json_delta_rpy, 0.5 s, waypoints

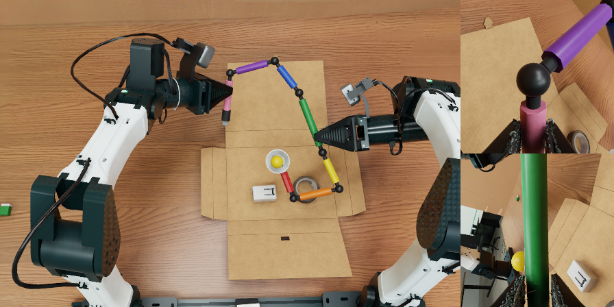R 324 -149 181, 6 94 -33, 42 -32 -85, 13. L 432 39 187, 29 -85 -44, -64 -51 57, 13. Camera 20 33 895, 36 0 -93, -3 -100 -1

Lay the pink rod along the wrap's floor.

{"right": {"position": {"x": 4.5, "y": -2.5, "z": 2.7}, "rotation": {"roll": -1.0, "pitch": 0.3, "yaw": -0.5}, "grip": 0.00}, "left": {"position": {"x": -27.2, "y": 7.2, "z": -55.0}, "rotation": {"roll": -4.6, "pitch": 5.9, "yaw": -9.4}, "grip": 0.00}}
